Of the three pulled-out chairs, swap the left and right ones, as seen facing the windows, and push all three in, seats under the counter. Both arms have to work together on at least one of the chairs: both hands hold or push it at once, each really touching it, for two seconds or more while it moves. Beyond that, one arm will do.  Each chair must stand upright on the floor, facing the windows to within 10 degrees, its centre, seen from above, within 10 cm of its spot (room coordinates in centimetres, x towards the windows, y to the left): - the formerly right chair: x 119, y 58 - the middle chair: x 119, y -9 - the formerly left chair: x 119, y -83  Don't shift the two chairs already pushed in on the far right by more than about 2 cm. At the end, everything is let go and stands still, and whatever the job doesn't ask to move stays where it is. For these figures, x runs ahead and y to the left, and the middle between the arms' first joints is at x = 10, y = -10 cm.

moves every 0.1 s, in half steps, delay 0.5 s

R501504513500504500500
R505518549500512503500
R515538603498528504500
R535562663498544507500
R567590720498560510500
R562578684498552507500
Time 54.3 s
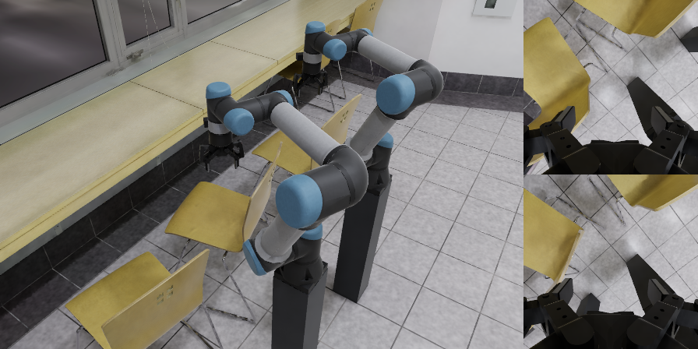C538 R554730679498600500597502524085 L472731552499600498598502522085

R597598712499560508500
R639614727499568511500
R621596681499556508500
R662612693501564510500
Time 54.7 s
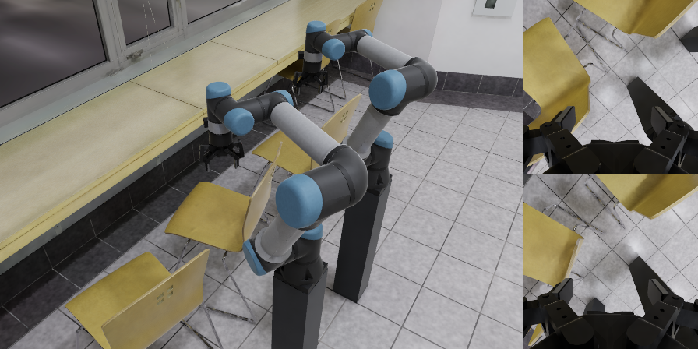C538 R556734689496600501599504514085 L472731552499600498598502522085

R627586636501548507500
R664600643502556509500
R691610641501560510500
R661592609501548507500
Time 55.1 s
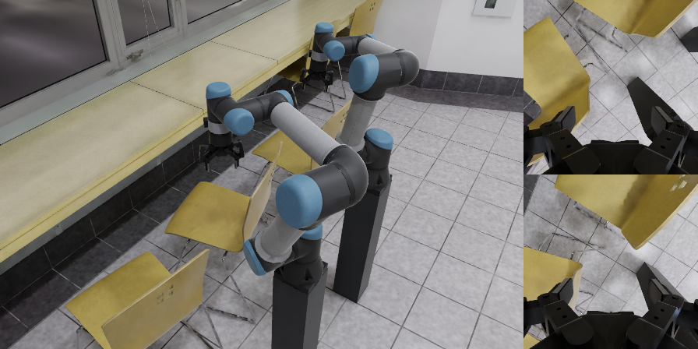C538 R566744715493600502599508490085 L472731552499600498598502522085

R673596599501550507500
R662588577501544507500
R636572559501536507500
R598554537501526504500
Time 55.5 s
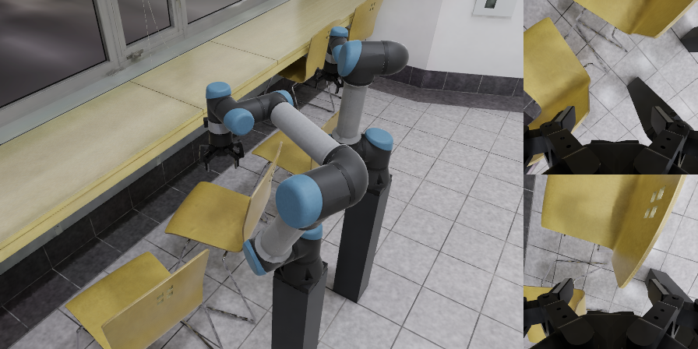C538 R583756735490599505594511467085 L472731552499600498598502522085

R560534520500516503500
R531520508498510501500
R514512501
R507508499
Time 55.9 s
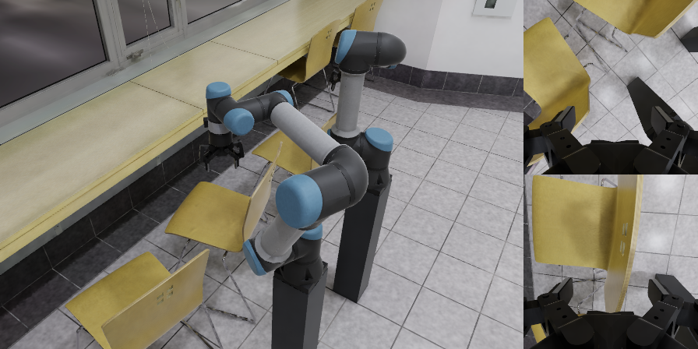C538 R603766749488599508585514449085 L472731552499600498598502522085

R503506497
R502504499
R500504497
hold
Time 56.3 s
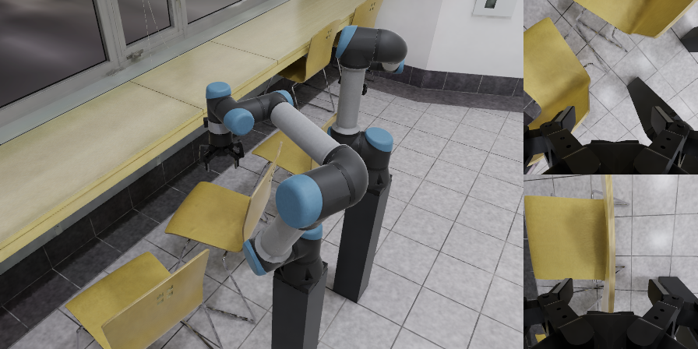C538 R613771753487599510580516442085 L472731552499600498598502522085

hold
hold
hold
hold
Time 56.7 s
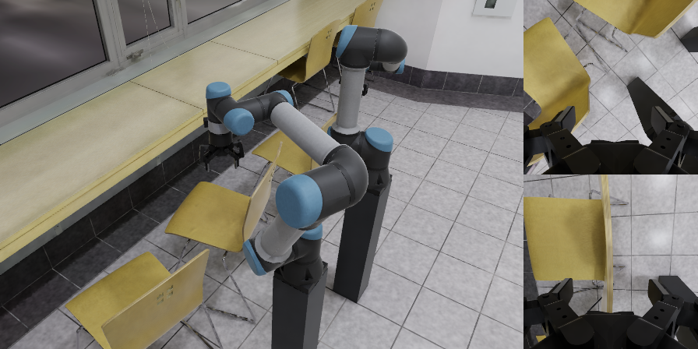C538 R613772753487599509579516441085 L472731552499600498598502522085

hold
L501504504
L505516515497498500500
L513532531493496501500
L523556551487492501500
L535580570483490502500
L551602586478488506500
L566622597475486508500
L584638602472484514500
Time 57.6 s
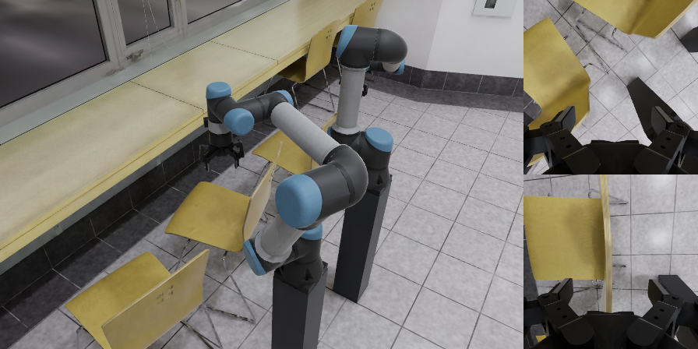C538 R613772752487599509579516440085 L472732552499600498597502522085

L599650602472482519500
L615660596473482526500
L627664585475482532500
L635666570477484538500
